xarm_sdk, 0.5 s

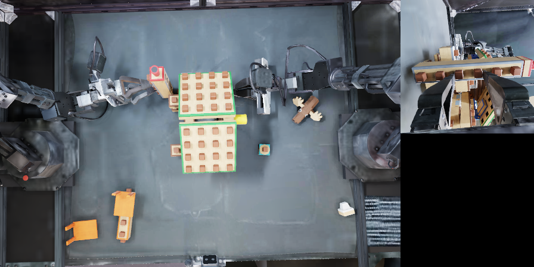R 168 -77 11, 0 87 -48, -100 0 0, 0. L 166 143 110, 23 -97 0, 0 0 100, 45. Camera -8 15 856, 7 1 -100, -3 -100 -1
right.set_servo_cartesian([167.9, -77.0, 11.4, -179.7, 61.0, -89.6])
right.set_gripper_position(0)
left.set_servo_cartesian([165.7, 142.6, 110.2, 90.1, -0.1, 13.4])
left.set_gripper_position(591)

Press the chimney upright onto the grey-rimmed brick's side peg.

right.set_servo_cartesian([168.1, -77.2, 11.4, -179.7, 61.0, -89.6])
left.set_servo_cartesian([162.4, 142.5, 107.7, 90.2, 0.2, 12.9])
left.set_gripper_position(0)
